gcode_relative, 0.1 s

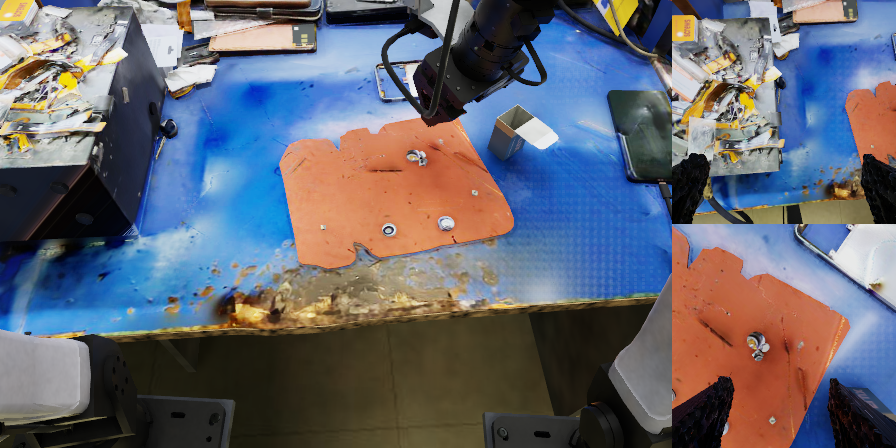R 374 -96 92, 21 21 -95, 66 -75 -2, 60. L 275 273 318, 49 -1 -87, 0 -100 1, 94. Camera -82 -3 545, 53 6 -85, 6 -100 -3

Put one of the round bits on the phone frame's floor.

T1 G91 G1 X-0.6 Y6.8 Z-2.1 A-2.6 B3.2 C-0.1 S61.2
